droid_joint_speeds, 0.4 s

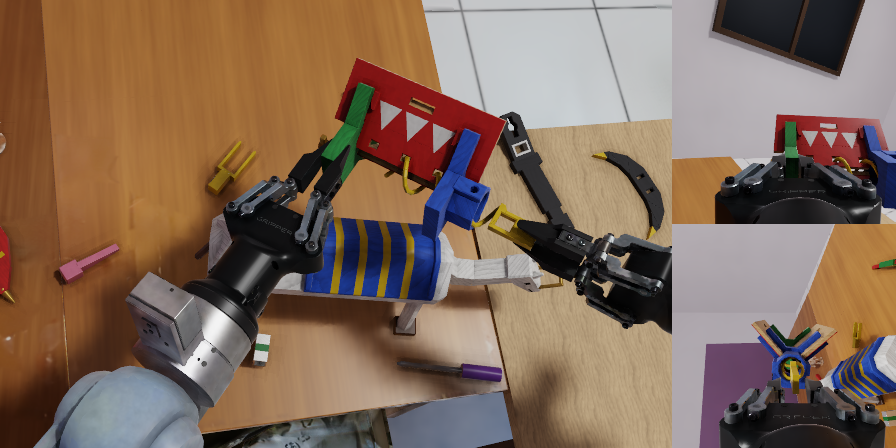R joints -21 23 -32 114 152 -11 2, 495 -49 287, 54 81 -24, -14 -19 -97, 26. L joints 39 -36 14 -105 -67 -4 -2, 585 106 262, 81 -57 -10, -53 -80 27, 14. Camera 294 213 872, 34 -16 -93, -6 -99 14

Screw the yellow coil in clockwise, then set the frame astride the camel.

[0.01, 0.00, -0.01, 0.02, -0.03, 0.03, 0.02, 0.69, 0.00, 0.00, 0.00, 0.00, 0.00, 0.00, 0.00, 1.00]
